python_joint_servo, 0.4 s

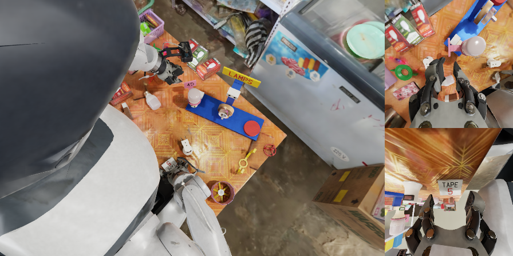R joints -85 -34 30 -127 107 15 -41, 130 -55 41, 5 56 -83, -99 11 1, 79. L joints -21 -34 38 -125 -11 33 -23, 385 150 198, 43 -28 -86, -51 -86 2, 17. Camera 128 -177 925, 20 19 -96, 71 -71 1
right.servo_j([-1.488, -0.594, 0.525, -2.216, 1.868, 0.268, -0.723])
right.gripper.move(0.079)
left.servo_j([-0.364, -0.600, 0.667, -2.190, -0.184, 0.572, -0.409])
left.gripper.move(0.017)

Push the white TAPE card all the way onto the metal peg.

right.servo_j([-1.478, -0.655, 0.505, -2.152, 1.840, 0.275, -0.714])
right.gripper.move(0.080)
left.gripper.move(0.019)
